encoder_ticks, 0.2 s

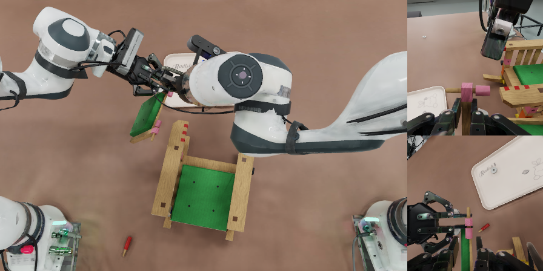R joints 68 6 -6 -120 -27 155 108, 312 87 305, 38 38 -84, -27 -83 -49, 25. L joints -13 0 -17 -137 -75 123 131, 358 122 238, -24 -80 -55, -95 30 -1, 14. Camera -82 7 1034, 35 2 -94, -1 -100 -2
2827,2111,1983,687,1745,3813,3279,25,1901,2053,1856,487,1200,3449,3540,14

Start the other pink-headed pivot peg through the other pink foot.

2827,2113,1983,691,1745,3813,3281,25,1901,2053,1856,487,1200,3449,3540,0
